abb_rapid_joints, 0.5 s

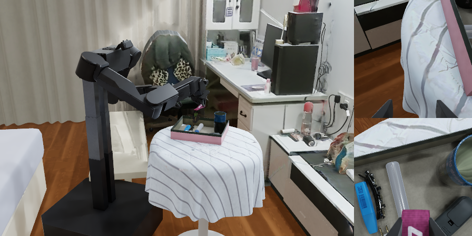R joints -64 0 66 -71 -60 16 72, 474 165 177, 11 48 -87, 98 -20 1, 20. L joints -32 -17 22 126 26 -6 -38, 274 342 93, 87 2 -50, 2 -100 -1, 36. Camera 993 -1662 788, -32 88 -34, 94 34 0
T_ROB_R: MoveAbsJ [-63.6,0.1,66.4,-70.8,-59.6,15.8,71.9], vmax, fine, tool0;
T_ROB_R: g_MoveTo 19.8;
T_ROB_L: MoveAbsJ [-32.0,-17.1,21.7,125.5,26.3,-5.9,-38.4], vmax, fine, tool0;
T_ROB_L: g_MoveTo 35.6;

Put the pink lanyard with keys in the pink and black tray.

T_ROB_R: MoveAbsJ [-61.6,-3.7,73.7,-64.0,-57.9,26.5,62.9], vmax, fine, tool0;
T_ROB_R: g_MoveTo 0.0;
T_ROB_L: g_MoveTo 35.0;
